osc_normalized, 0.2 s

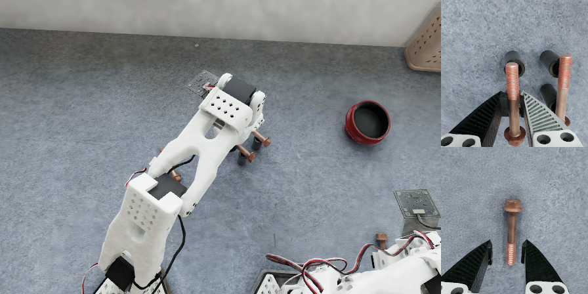R 52 -276 45, 8 -25 -96, 0 -97 25, 18. L 235 -38 58, 8 -5 -100, 74 -67 9, 9. Camera 42 -2 451, 41 -1 -91, 3 -100 2

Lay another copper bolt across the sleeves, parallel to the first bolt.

[-0.007, -0.003, -0.006, -0.006, 0.003, -0.007, 0.69, 0.000, 0.000, 0.000, 0.000, 0.000, 0.000, 1.00]
